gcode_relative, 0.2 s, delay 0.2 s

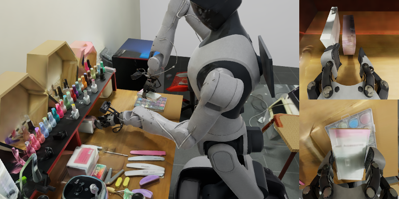R 384 -196 83, 28 -2 -96, -30 -95 -6, 76. L 602 79 45, 96 6 -27, 6 -100 1, 41. Camera 88 950 890, 19 -79 -58, -97 -23 0

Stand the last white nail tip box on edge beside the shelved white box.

T1 G91 G1 X9.2 Y23.4 Z4.6 A6.1 B-2.7 C-1.0 S35.7
T2 G91 G1 X-25.5 Y-1.0 Z7.5 A0.0 B0.0 C0.0 S39.9
